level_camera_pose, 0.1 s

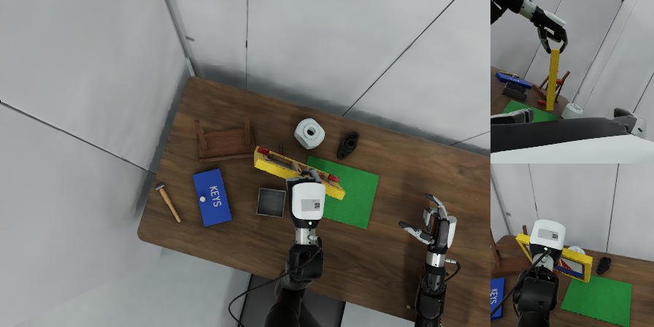R 501 1081 23, -87 -23 44, 50 -45 74, 96, tips -58 90 171, -53 212 165, -38 120 98, -57 127 97, -78 130 93. L 150 982 105, 2 88 47, 36 -44 82, 25, tips 61 129 171, 57 175 164, 42 123 105, 60 125 99, 80 126 100. Camera 1218, 0 99 15, 100 0 0
R625770256413477544550455574096t500500500i500500500m500500500r500500500l500500500 L538746276502588547536456582025t500500500i500500500m500500500r500500500l500500500

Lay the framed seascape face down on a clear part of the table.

R620770253409480535540458581088t500503500i500497501 L540746272510587547549454574000
